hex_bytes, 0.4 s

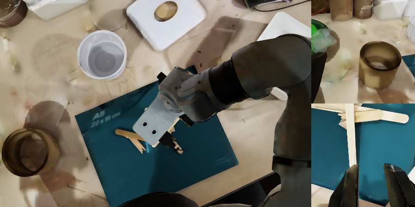R -19 802 83, -9 99 -5, -73 -3 68, 21. L -320 674 -124, -9 25 96, 99 -4 10, 82. Camera 856, -7 99 11, 100 7 0

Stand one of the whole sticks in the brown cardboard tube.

80975B81786272E7D5BBA800800800800800800000
